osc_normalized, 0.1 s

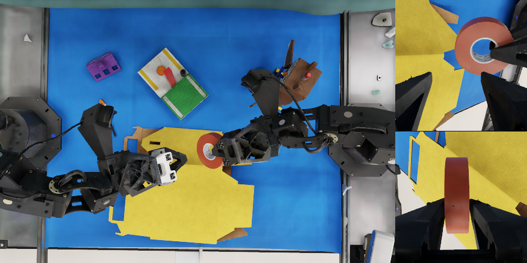R -26 -57 213, -23 65 -73, 21 -70 -68, 20. L -47 44 233, 18 -66 -73, 17 -71 68, 45. Camera 3 -3 722, 2 0 -100, 2 -100 0

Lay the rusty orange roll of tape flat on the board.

[-0.001, -0.002, 0.000, -0.002, 0.002, -0.005, 1.00, -0.001, -0.011, -0.014, -0.005, 0.004, 0.006, -0.37]
